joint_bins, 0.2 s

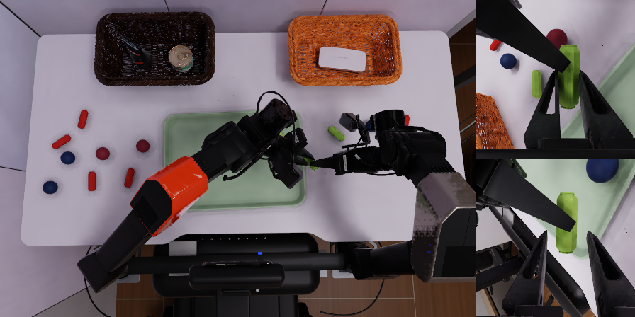R joints 1 101 -61 50 53 -15, 247 -199 108, 4 77 -63, 23 -62 -75, 35. L joints -52 140 -120 27 -41 84, 256 -179 100, -22 -82 -53, -53 56 -64, 17. Camera 145 -2 874, 15 -1 -99, -2 -100 0

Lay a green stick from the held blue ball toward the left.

121 128 118 145 126 116 98 133 129 129 130 124 133 0
